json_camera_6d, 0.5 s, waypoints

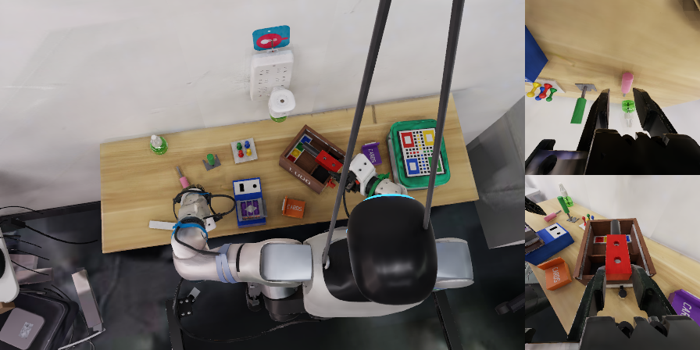R 187 -16 1185, -70 -39 60, 62 -74 25, 29. L -183 43 1211, -19 -20 96, -91 40 -10, 31. Camera 1220, 0 -27 -96
{"right": {"position": [0.187, -0.016, 1.185], "rotation": [-0.349, -0.544, -0.763, 0.622, -0.743, 0.245], "gripper": 0.029}, "left": {"position": [-0.183, 0.043, 1.211], "rotation": [0.364, 0.893, 0.264, -0.911, 0.401, -0.098], "gripper": 0.031}}

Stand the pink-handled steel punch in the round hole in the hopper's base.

{"right": {"position": [0.183, -0.018, 1.194], "rotation": [-0.372, -0.536, -0.758, 0.606, -0.758, 0.239], "gripper": 0.000}, "left": {"position": [-0.201, 0.038, 1.242], "rotation": [0.379, 0.885, 0.270, -0.894, 0.425, -0.141], "gripper": 0.031}}
